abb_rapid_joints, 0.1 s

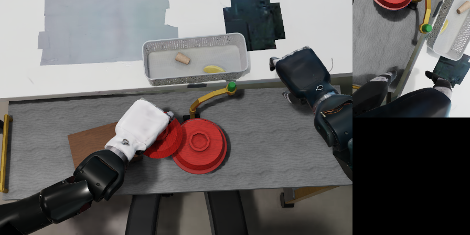R joints -40 -39 22 -11 -51 7 52, 500 -211 134, 21 10 -97, 88 42 23, 50, tips -3 83 170, -4 153 178, -13 98 123, -34 102 116, -48 104 110. L joints -42 34 -54 -23 51 29 -35, 406 51 82, 3 -7 -100, 74 -67 7, 47, tips 2 117 134, 1 189 137, 10 127 91, 27 127 89, 49 130 87. Camera 172 20 1004, 28 -1 -96, -4 -100 0
T_ROB_R: MoveAbsJ [-40.2,-39.3,21.9,-10.7,-51.5,7.5,52.1], vmax, fine, tool0;
T_ROB_R: g_MoveTo 49.7;
T_ROB_R: Set_thumb [-3.3,82.8,170.4];
T_ROB_R: Set_index [-3.9,152.6,178.2];
T_ROB_R: Set_middle [-13.3,97.9,123.1];
T_ROB_R: Set_ring [-33.6,101.5,116.1];
T_ROB_R: Set_little [-48.0,103.6,109.9];
T_ROB_L: MoveAbsJ [-42.1,33.6,-53.5,-23.0,50.7,28.7,-35.5], vmax, fine, tool0;
T_ROB_L: g_MoveTo 46.9;
T_ROB_L: Set_thumb [2.4,117.5,133.6];
T_ROB_L: Set_index [1.1,188.8,136.8];
T_ROB_L: Set_middle [9.7,127.0,90.7];
T_ROB_L: Set_ring [27.3,127.2,89.3];
T_ROB_L: Set_little [48.8,130.0,87.0];

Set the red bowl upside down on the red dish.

T_ROB_R: g_MoveTo 47.2;
T_ROB_R: Set_thumb [-3.3,82.7,170.4];
T_ROB_R: Set_index [-3.9,152.7,178.2];
T_ROB_L: MoveAbsJ [-43.6,25.4,-55.4,-20.4,54.7,30.4,-38.0], vmax, fine, tool0;
T_ROB_L: g_MoveTo 0.0;
T_ROB_L: Set_thumb [2.3,117.2,133.7];
T_ROB_L: Set_ring [27.3,127.2,89.2];
